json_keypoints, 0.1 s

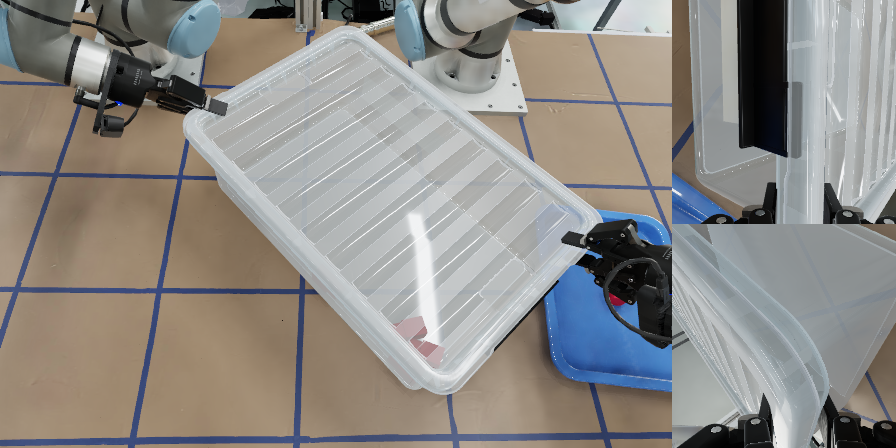R 297 -151 181, -2 89 -45, -47 -40 -78, 33. L 550 400 178, -60 -52 -61, -46 -41 79, 32. Camera 873 0 805, -50 6 -87, 2 100 6
{"right": {"points": [298.6, -258.3, 235.2, 309.3, -140.3, 202.2, 284.1, -161.8, 160.4]}, "left": {"points": [621.9, 462.8, 251.7, 538.4, 389.6, 199.2, 562.3, 410.9, 157.7]}}

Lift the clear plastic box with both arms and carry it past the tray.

{"right": {"points": [298.5, -258.2, 257.2, 301.2, -147.0, 211.0, 291.7, -155.1, 195.3]}, "left": {"points": [621.5, 462.6, 276.7, 545.7, 396.1, 210.9, 554.9, 404.3, 195.1]}}
